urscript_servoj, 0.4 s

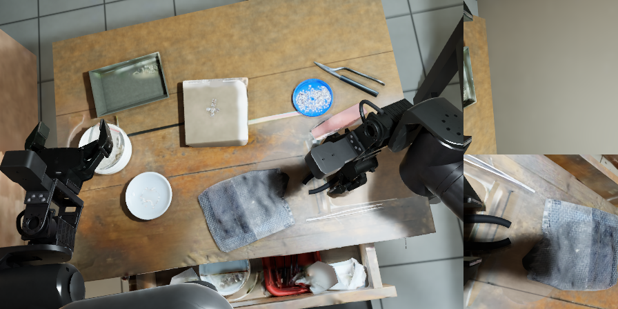R joints -10 -47 38 -95 14 0 73, 330 -192 19, -17 47 -87, 94 34 0, 55. L joints 22 9 5 -135 10 38 -6, 469 232 227, 96 -15 -25, -15 -99 1, 107. Camera 162 -133 991, 24 13 -96, -14 -98 -16
servoj([-0.1700, -0.8204, 0.6622, -1.6534, 0.2385, -0.0034, 1.2697]) # right
rq_move(125) # right
servoj([0.3811, 0.1541, 0.0824, -2.3516, 0.1713, 0.6666, -0.1037]) # left
rq_move(0) # left

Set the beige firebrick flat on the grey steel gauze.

servoj([-0.2732, -0.7878, 0.6553, -1.7481, 0.2666, 0.1167, 1.3821]) # right
rq_move(114) # right
servoj([0.2768, 0.3417, -0.0097, -2.3447, 0.2635, 0.9242, -0.1535]) # left
rq_move(27) # left
